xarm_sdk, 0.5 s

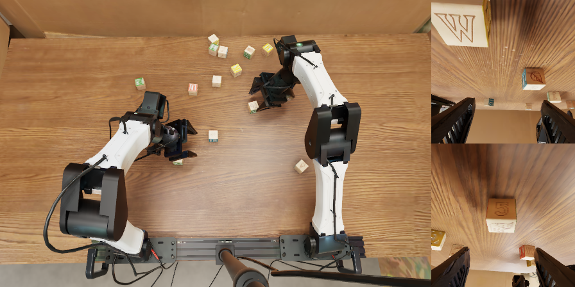R 455 -103 65, -11 51 -85, -97 -26 -4, 63. L 305 101 73, 4 -62 -78, 100 4 2, 64. Camera 26 37 893, 32 -1 -95, -1 -100 0
right.set_servo_cartesian([454.7, -103.0, 65.3, -177.6, 31.6, -73.8])
right.set_gripper_position(553)
left.set_servo_cartesian([305.3, 100.9, 73.2, 178.9, 38.6, 91.8])
left.set_gripper_position(559)

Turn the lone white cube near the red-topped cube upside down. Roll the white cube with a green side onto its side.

right.set_servo_cartesian([454.7, -102.9, 65.3, -177.6, 31.6, -73.8])
right.set_gripper_position(551)
left.set_servo_cartesian([275.1, 138.3, 61.6, 175.1, 43.5, 85.4])
left.set_gripper_position(552)
